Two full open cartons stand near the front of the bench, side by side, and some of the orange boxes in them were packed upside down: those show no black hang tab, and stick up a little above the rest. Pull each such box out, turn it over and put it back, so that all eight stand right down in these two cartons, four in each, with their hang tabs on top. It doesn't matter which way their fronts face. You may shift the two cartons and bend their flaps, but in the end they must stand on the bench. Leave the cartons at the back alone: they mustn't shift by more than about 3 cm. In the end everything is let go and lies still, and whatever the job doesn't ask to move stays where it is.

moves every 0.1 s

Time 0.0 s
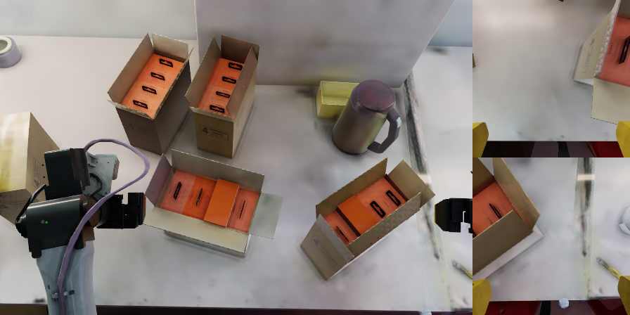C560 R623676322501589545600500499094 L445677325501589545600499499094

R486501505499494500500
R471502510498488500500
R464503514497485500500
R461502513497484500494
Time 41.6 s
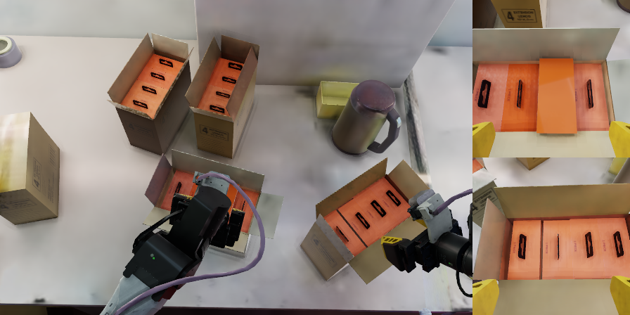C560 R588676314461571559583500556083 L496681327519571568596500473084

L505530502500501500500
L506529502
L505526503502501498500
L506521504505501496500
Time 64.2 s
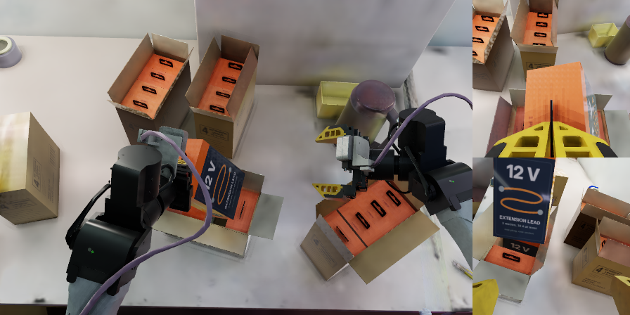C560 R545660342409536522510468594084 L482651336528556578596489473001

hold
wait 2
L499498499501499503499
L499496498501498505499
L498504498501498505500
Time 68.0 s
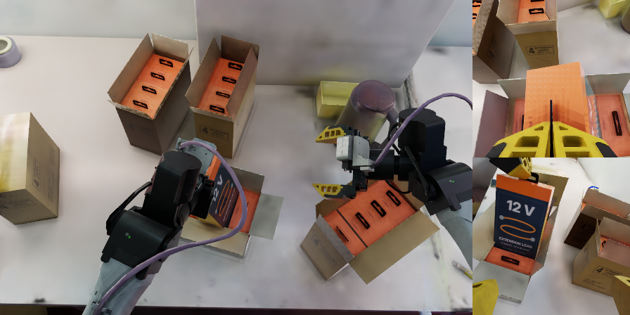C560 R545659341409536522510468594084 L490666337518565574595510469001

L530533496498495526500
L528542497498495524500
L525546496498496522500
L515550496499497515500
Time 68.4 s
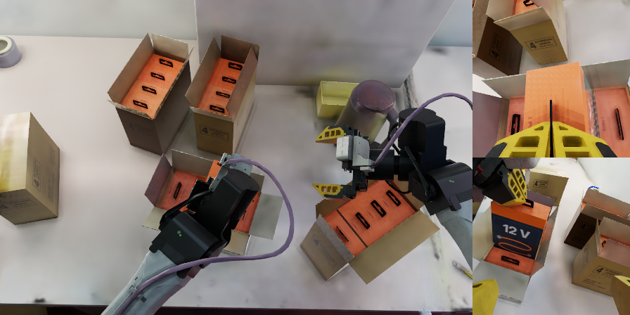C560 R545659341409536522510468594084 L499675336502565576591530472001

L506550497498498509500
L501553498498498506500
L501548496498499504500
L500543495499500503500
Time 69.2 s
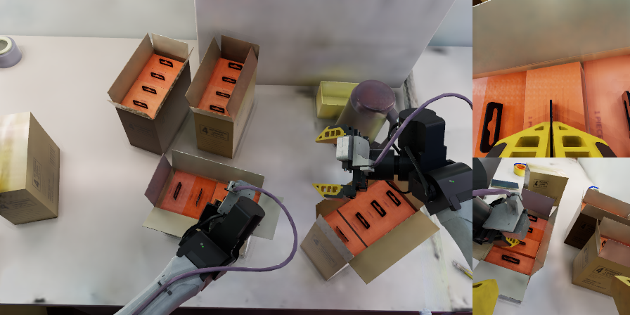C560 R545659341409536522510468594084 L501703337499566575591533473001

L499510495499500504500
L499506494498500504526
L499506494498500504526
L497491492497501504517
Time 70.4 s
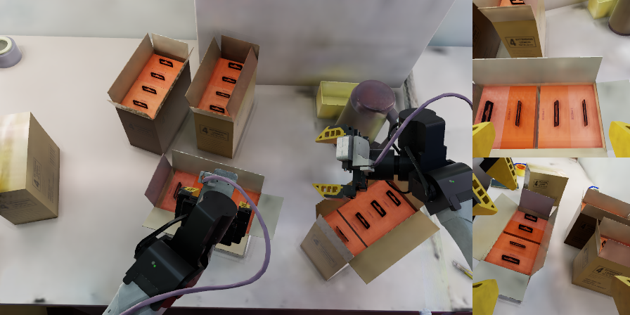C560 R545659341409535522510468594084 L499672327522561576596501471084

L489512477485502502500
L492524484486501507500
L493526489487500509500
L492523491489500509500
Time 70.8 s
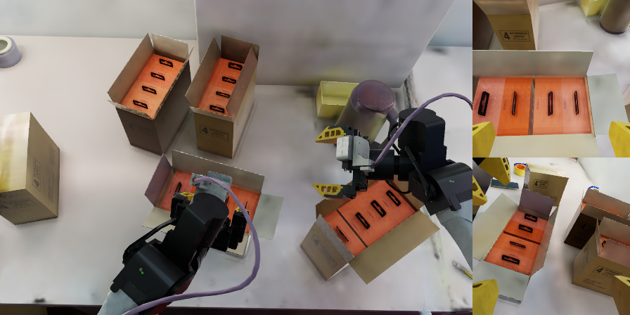C560 R545659341409535522510468594084 L498672324525564573595496470084

L493521492491500509500
L493518493492500508500
L493513494494500506500
L494509495496500505500
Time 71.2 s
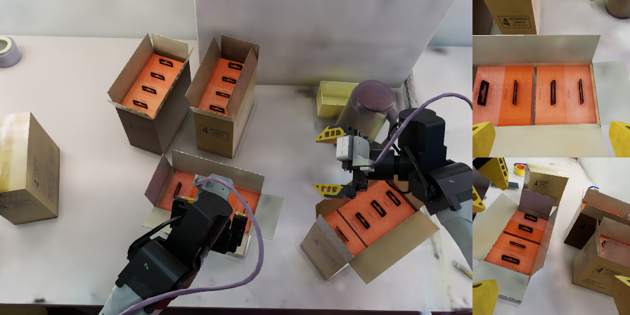C560 R545659341409535522510468594084 L497675323523569569595498470084

L496505497498500503500
L497502499
hold
hold
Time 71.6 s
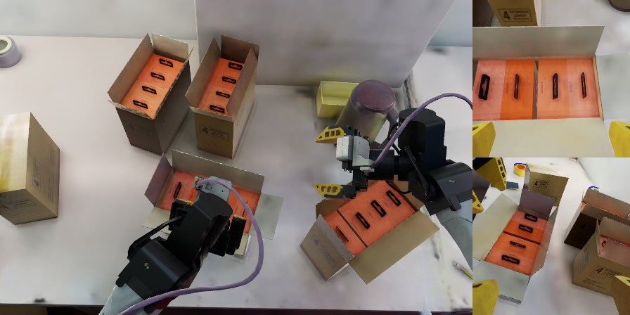C560 R545659341409536522510468594084 L497677322521571567595500470084

hold
hold
hold
hold
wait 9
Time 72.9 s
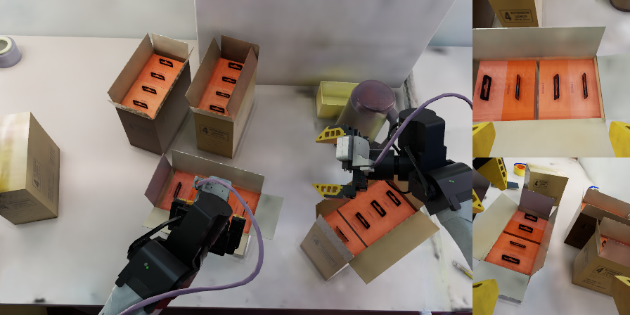C560 R545660341409536522510468594084 L496677323521571567595500470084

hold
hold
hold
hold
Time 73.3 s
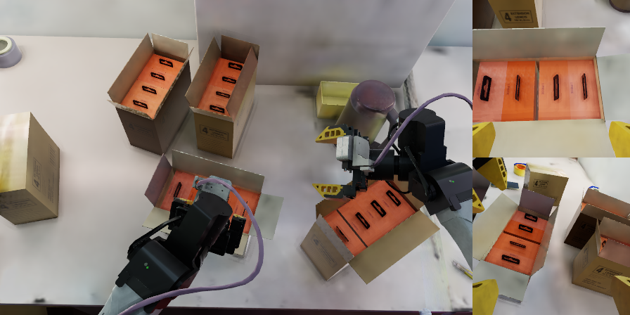C560 R545660341409536522510468594084 L496677323521571567595500470084

done
